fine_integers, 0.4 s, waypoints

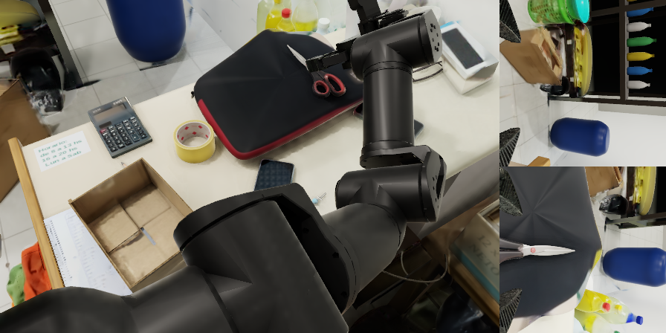R 507 -702 133, 77 3 -64, 5 -100 1, 85. L 594 234 95, 95 -15 -27, -15 -99 0, 95. Camera -89 -157 723, 53 -31 -79, -51 -86 0
50722,-70187,13306,-28332,-805,-13338,8544,59401,23359,9542,24255,-1849,18353,9460

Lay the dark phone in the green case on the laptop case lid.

47486,-72523,16417,-28408,-733,-13324,9440,59401,23359,9542,24255,-1849,18353,9460
